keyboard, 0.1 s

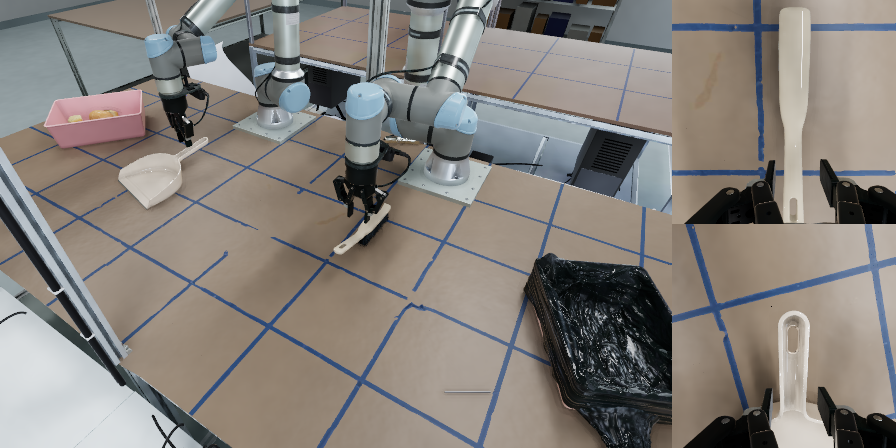R -501 652 1174, 0 100 -1, 69 -1 -72, 44. L 59 631 762, 0 100 0, 85 0 -52, 45. Camera 763, 0 65 76, 100 0 0

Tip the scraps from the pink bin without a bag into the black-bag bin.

R> r4
